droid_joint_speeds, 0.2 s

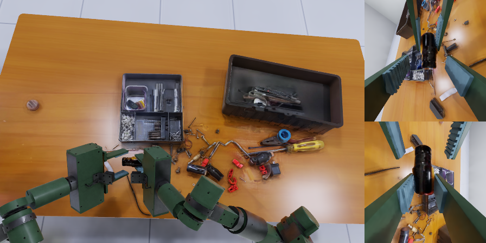R joints 135 -83 -137 -111 21 92 -34, 446 -28 128, 61 36 -70, 77 -6 64, 28. L joints -107 -77 150 -123 -14 64 40, 446 20 136, 42 -71 -57, -77 6 -64, 59. Camera 242 -58 918, 37 -12 -92, -9 -99 9

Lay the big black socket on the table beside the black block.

[0.00, 0.00, 0.00, 0.00, 0.00, 0.00, 0.00, 1.00, 0.13, -0.25, -0.16, 0.09, 0.03, 0.16, 0.26, 0.78]
